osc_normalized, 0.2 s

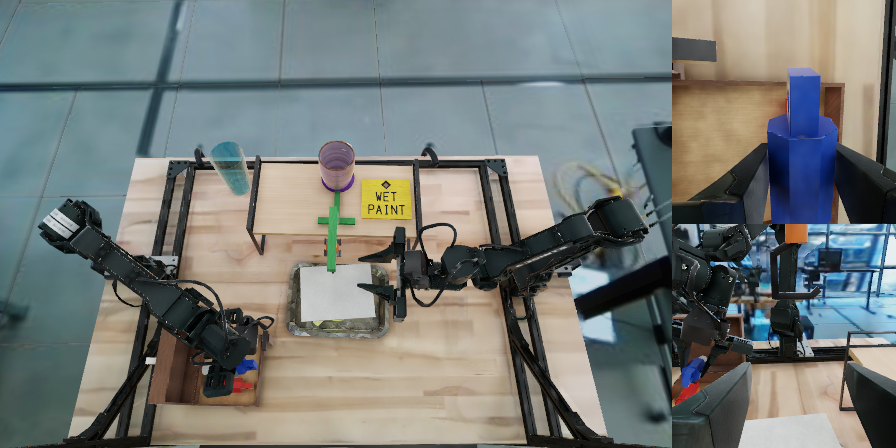R -42 -55 248, 6 100 -1, 100 -6 0, 50. L -206 223 104, -31 -20 -93, -94 -3 33, 32. Camera -300 -7 1038, 42 1 -91, 0 -100 -1

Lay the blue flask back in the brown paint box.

[0.000, 0.000, 0.000, 0.000, 0.000, 0.000, -0.24, 0.000, 0.000, 0.000, -0.003, -0.003, 0.000, 1.00]
